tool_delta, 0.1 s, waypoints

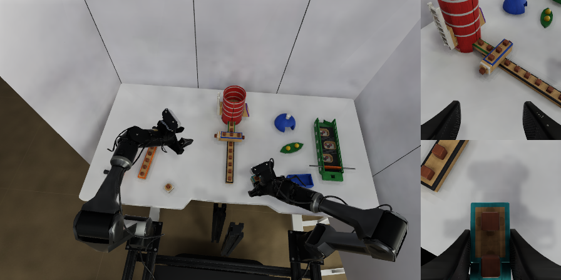R 193 921 330, -21 88 43, 90 0 43, 31. L -86 780 459, 65 63 43, 56 -1 -83, 55. Camera 993, 1 87 49, 100 -1 0

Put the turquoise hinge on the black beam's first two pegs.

R557471498486496527469 L500501500500500502501
